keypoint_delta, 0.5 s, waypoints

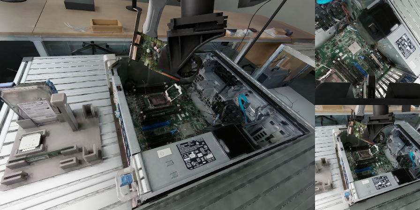R 65 160 264, 24 91 -33, -35 -23 -91, 13. Camera 410, 12 74 66, 99 -16 0

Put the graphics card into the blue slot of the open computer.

R527617452487507568516521589
